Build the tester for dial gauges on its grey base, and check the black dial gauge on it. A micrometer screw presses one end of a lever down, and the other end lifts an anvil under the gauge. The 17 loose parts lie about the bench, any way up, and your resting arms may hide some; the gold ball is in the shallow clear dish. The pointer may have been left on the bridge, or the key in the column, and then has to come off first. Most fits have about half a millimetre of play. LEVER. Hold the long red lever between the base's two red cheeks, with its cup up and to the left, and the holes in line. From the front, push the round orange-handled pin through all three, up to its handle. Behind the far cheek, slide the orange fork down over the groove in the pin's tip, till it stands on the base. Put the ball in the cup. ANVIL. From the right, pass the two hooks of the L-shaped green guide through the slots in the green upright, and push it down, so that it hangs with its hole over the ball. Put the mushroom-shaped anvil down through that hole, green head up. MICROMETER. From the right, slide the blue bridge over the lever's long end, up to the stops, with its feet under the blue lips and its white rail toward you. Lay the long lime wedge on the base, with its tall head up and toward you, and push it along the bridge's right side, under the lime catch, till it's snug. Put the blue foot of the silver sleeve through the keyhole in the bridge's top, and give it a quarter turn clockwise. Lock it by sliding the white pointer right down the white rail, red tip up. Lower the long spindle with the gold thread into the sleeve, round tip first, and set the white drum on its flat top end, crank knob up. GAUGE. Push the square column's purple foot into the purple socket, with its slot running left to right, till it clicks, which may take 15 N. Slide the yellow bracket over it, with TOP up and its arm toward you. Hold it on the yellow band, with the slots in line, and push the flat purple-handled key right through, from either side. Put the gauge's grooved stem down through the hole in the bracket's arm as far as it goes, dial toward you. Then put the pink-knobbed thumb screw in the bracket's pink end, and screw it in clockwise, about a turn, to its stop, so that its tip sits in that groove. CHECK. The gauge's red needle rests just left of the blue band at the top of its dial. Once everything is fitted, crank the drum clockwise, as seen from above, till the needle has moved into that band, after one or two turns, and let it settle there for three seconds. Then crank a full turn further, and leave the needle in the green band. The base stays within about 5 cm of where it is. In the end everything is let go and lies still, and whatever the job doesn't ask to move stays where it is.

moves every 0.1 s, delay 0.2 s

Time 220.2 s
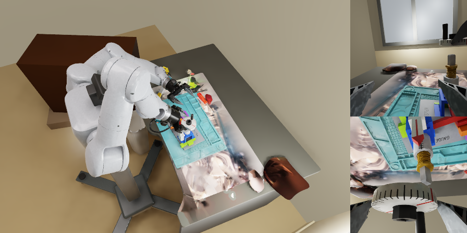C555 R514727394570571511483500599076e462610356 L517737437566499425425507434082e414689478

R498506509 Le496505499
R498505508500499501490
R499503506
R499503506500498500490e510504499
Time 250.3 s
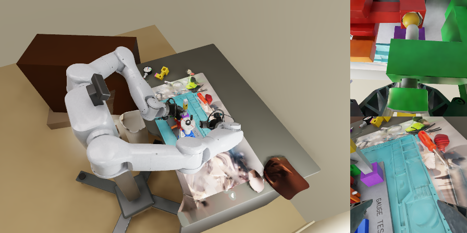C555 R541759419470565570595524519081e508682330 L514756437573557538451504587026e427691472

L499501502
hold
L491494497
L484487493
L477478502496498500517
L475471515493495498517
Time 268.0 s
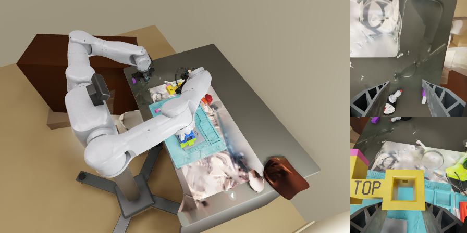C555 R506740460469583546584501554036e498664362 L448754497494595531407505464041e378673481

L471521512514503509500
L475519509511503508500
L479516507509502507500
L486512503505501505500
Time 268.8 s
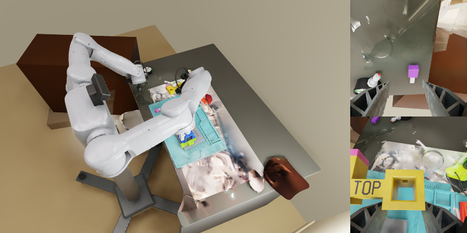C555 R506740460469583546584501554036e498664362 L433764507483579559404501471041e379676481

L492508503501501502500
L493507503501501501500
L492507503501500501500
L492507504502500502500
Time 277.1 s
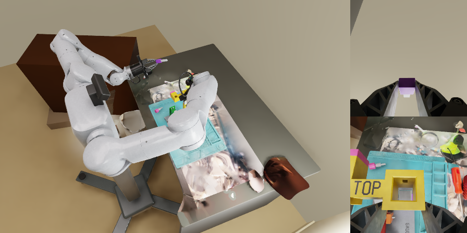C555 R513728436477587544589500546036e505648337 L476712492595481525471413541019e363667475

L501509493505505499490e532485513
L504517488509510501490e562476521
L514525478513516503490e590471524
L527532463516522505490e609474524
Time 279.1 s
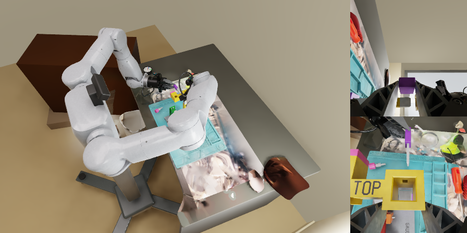C555 R513728436477587544589500546036e505648337 L499737464596497471498400503019e422663478

L502511492
L502509494
L501509495
L501508496
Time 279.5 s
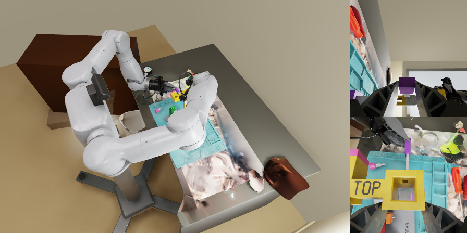C555 R513728436477587544589500546036e505648337 L501740461595498470498400502019e425665477

L500508496
L501508496e508504496
L501508496e508504496
L499507497
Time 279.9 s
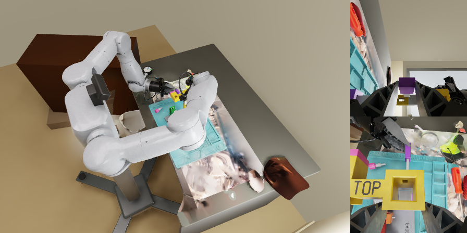C555 R513728436477587544589500546036e505648337 L502741459595498470498400503019e427667476

L498506500
L498505501
L498505500
L498504500
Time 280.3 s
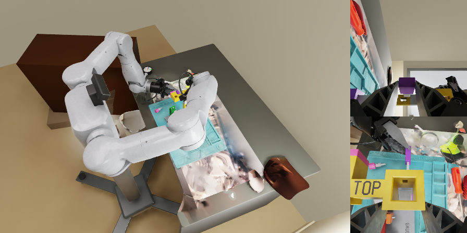C555 R513728436477587544589500546036e505648337 L502742458595498470499400502019e428667475

L498504500
L498503501
L499502501
hold
hold
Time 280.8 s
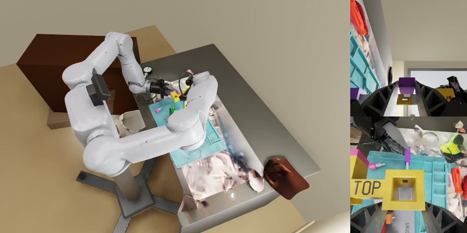C555 R513728436477587544589500546036e505648337 L502743458595499470499400503019e428668475

R500502500
R500504499501500500490
R500506499
R499507498
R499507499
R499507500
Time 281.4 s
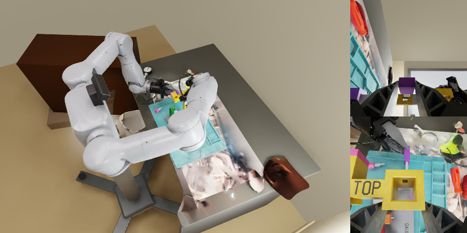C555 R513729436477586545589500546036e505649337 L502743459595499470499400502019e428668475

R499507500
R500507500
R500505500
R500506500
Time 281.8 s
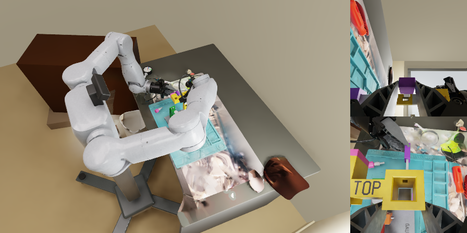C555 R513731436477586545589500546036e506650337 L502743459595499470499400502019e428668475

R500506500
R499507500
R500506500
R499506500
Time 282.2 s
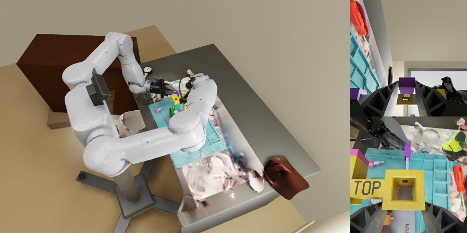C555 R513733436477586545589500546036e506651337 L502743459595499470499400503019e428668475

R500506500
R500507500
R500506500
R499506500
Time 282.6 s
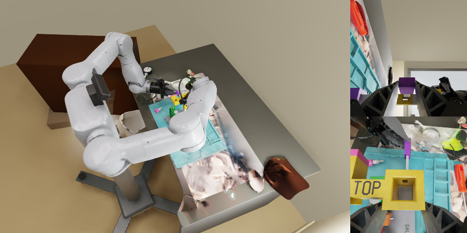C555 R513735436477586545589500546036e506652337 L502743459595499470499400503019e428668475

R499506501
R499507500
R500506500
R500506500
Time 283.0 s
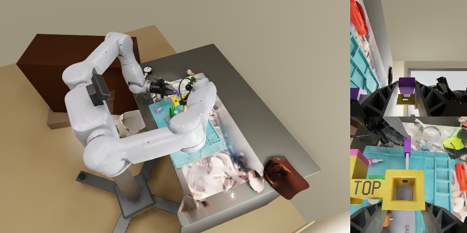C555 R513737436477586545589500546036e506653338 L502743459595499470499400503019e428668475

R500506500
R500507500
R500506500
R500506500
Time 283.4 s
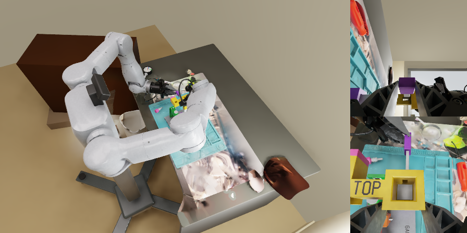C555 R513738436477586545589500546036e506654338 L502743459595499470499400503019e428668475

R499506500
R499507500
R499505500
R500506500
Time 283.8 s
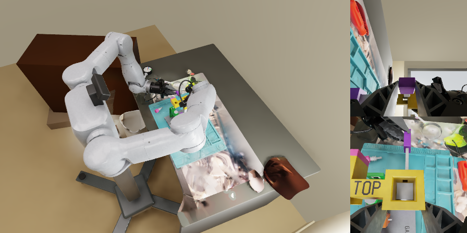C555 R513740436477586545589500546036e506655338 L502743459595499470499400503019e428668475

R500506501
R500507500
R500505500
R500505500
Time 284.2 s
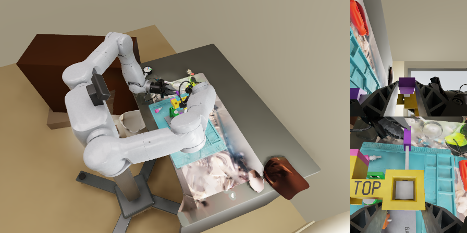C555 R513742436477586545589500546036e507656339 L502743459595499470499400503019e428668475

R500506500
R500507500
R500505500
R500505500
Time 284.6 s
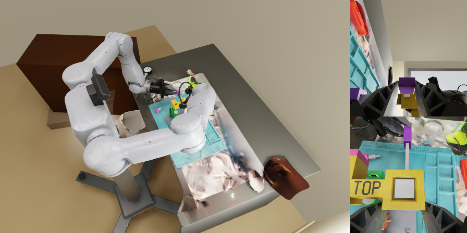C555 R513744436477586545589500546036e507657339 L502743459595499470499400503019e428668475

R500506500
R500508500
R500505500
R500505500
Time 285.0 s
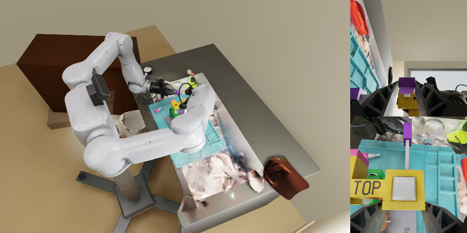C555 R513745436477586545589500546036e507658339 L502743459595499470499400503019e428668475

R500506500
R500507500
R500505500
R500505500
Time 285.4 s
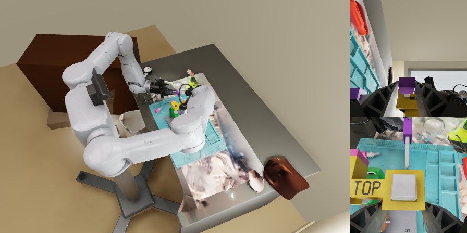C555 R513747436477586545589500546036e507658340 L502743459595499470499400503019e428668475

R500506500
R500507500
R500505500
R500503500
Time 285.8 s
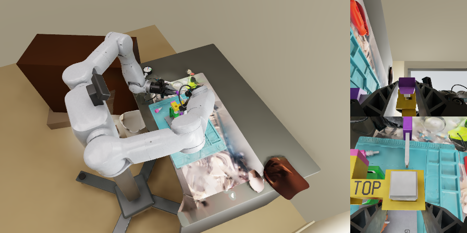C555 R513749436477586545589500546036e507659340 L502743459595499470499400503019e428668475

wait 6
R500501500
hold
hold
hold
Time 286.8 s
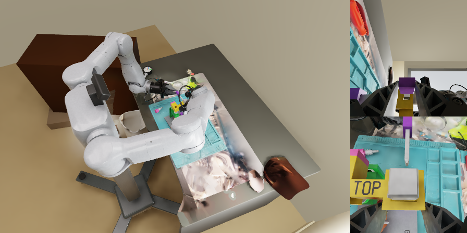C555 R513750436477586545589500546036e507660340 L502743459595499470499400503019e428668475

hold
L500500497501500501490
L501501495
L503499494
L505497495
L505497493
L505497493
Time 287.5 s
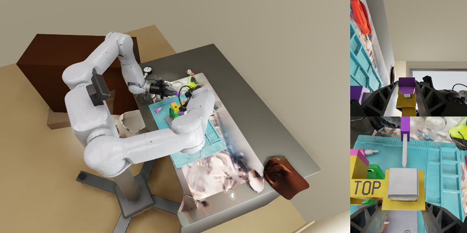C555 R513750436477586545589500546036e507660340 L502744457596500470501400502019e429668475

L505497494
L505497494
L505497492
L505497491
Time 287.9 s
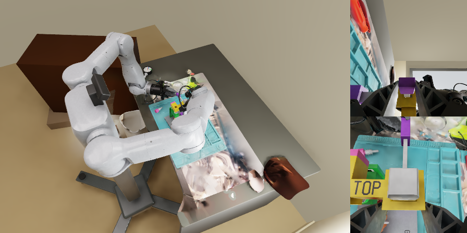C555 R513750436477586545589500546036e507660340 L503744456596500471501400502019e429668475

L500500500500500500490
hold
hold
L501499498
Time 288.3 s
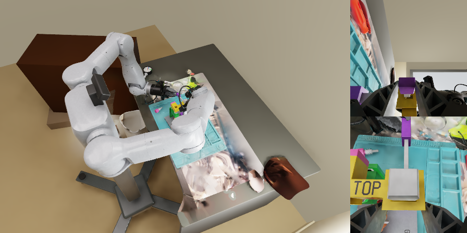C555 R513750436477586545589500546036e507660340 L503744456596501472501400501019e430668475

L501499498
L500499500
L499499502
L499498502
L499496502500501499490
L500496501
L502496501
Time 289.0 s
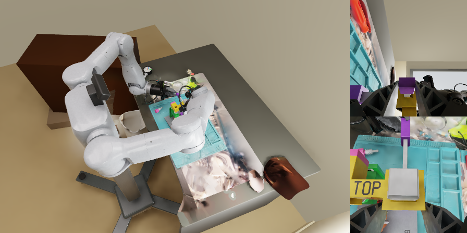C555 R513750436477586545589500546036e507660340 L503744456596501471501400502019e429668475

L503497498
L505497496
L505497496
L505497493
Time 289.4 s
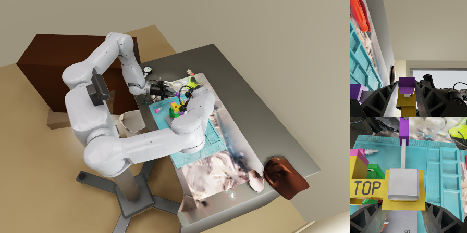C555 R513750436477586545589500546036e507660340 L502744456596500471501400501019e429668475

L506497491
L506496490
L500500500500500500490
L500500500
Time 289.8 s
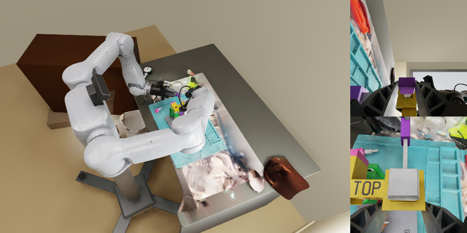C555 R513750435477587545589500546036e507660340 L503744455596501472501400501019e430668475

hold
hold
hold
L500499500
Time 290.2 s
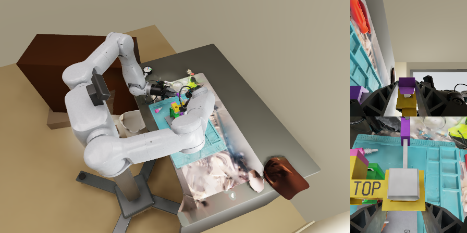C555 R513750435477587545589500546036e507660340 L503744455596501472501400501019e430668475

L499499501
L500497502
L500495502501501499490
L501496501
L502496501
L503497498
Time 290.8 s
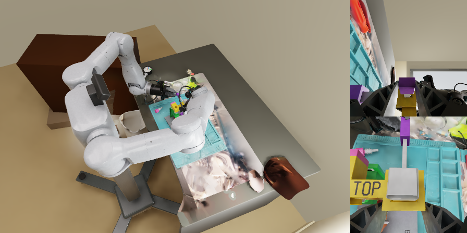C555 R513750435477587544589500546036e507660340 L503744455596501471501400501019e429667475

L504497496
L505497495
L505497493
L506497491
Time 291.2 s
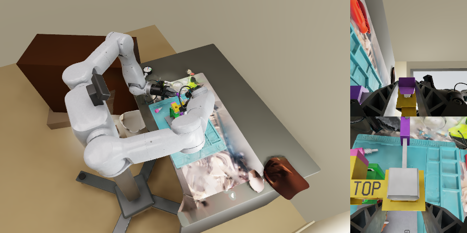C555 R513750435477587544589500546036e507660340 L503744455596501472501400500019e430667475

L506497490
L500500500500500500490
L500500500
hold
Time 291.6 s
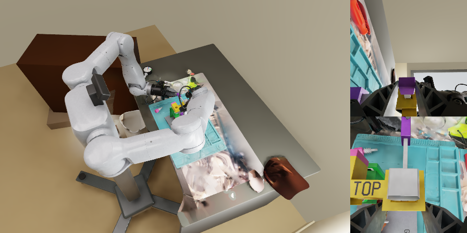C555 R513750435477587544589500546036e507660340 L504744455596501473501400499019e430667475

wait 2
L500499500
L499499501
L499498501
L500496501501500499490
L501496501
L501497500
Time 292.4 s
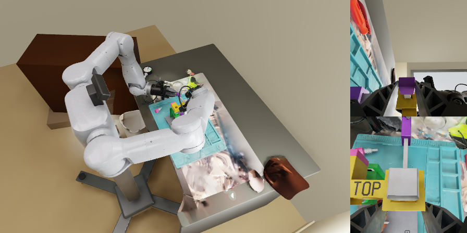C555 R513750435477587544589500546036e507660340 L503744456596501472501400499019e430667475

L503497497
L504497494
L504497494
L505497492
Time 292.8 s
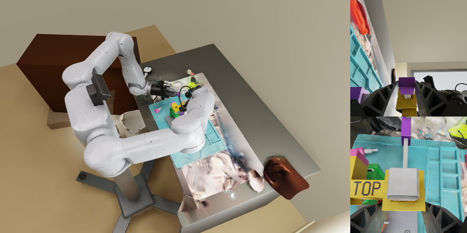C555 R513750435477587544589500546036e507660340 L503744456596501473501400499019e430667475

L506497490
L506497489
L507497487
L500500500500500500490
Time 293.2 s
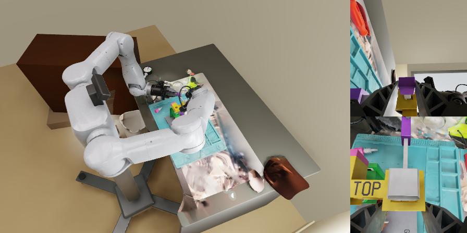C555 R513750435477587544589500546036e507660340 L504744455597501474500400498019e430667475

L500500500
hold
L501499498
L501499498
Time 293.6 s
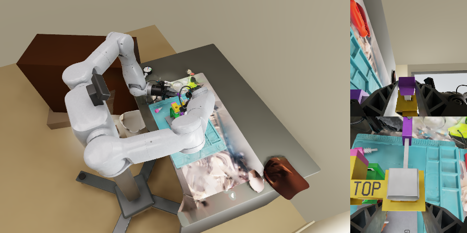C555 R513750435477587544589500546036e507660340 L504744456597501475501400498019e430667475

L500499499
L499499501
L498498501500499499490
L498496500500497499490
L499497499
L500498499
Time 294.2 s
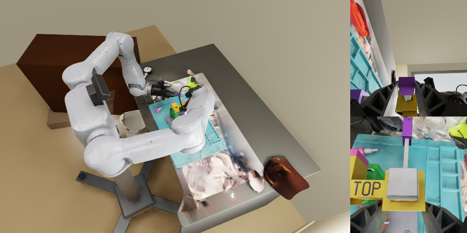C555 R513750435477587544589500546036e507660340 L504744456597501475500400498019e430667475

L503498498
L504498495
L504499495
L503499495
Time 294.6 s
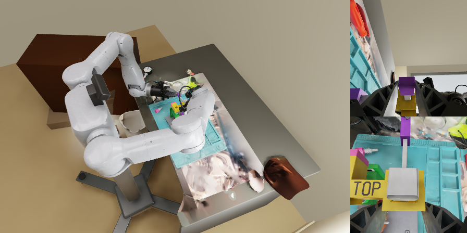C555 R513750435477587544589500546036e507660340 L504743455597500477500400498019e429667475

L503500494
L503500495
L504500495
L504500493
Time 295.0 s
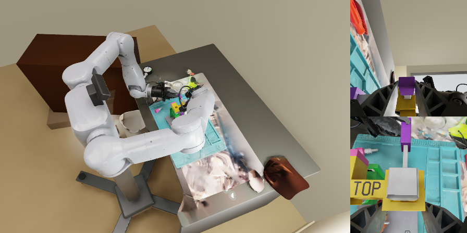C555 R513750435477587544589500546036e507660340 L505743453597500477500400498019e430667474

L504500493
L503500494
L503500493
L503500493
